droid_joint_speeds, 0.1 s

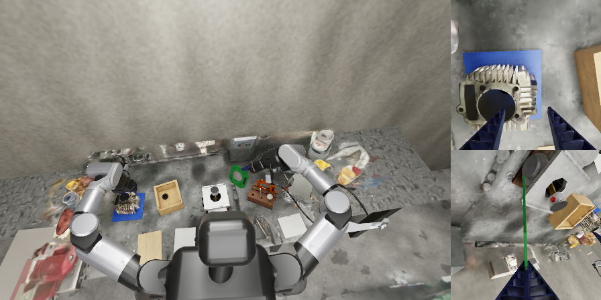R joints -97 -75 76 -80 43 -62 -111, 487 -127 244, 16 63 -76, -70 62 36, 2. L joints -90 87 -84 -67 -75 -77 -96, 445 473 137, 18 2 -98, 6 -100 -1, 52. Camera -106 -21 1155, 62 -2 -78, -5 -100 -1

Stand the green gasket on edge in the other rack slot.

[-0.35, 0.27, 0.15, 0.31, 0.39, -0.40, -0.20, 1.00, 0.00, 0.00, 0.00, 0.00, 0.00, 0.00, 0.00, 0.50]
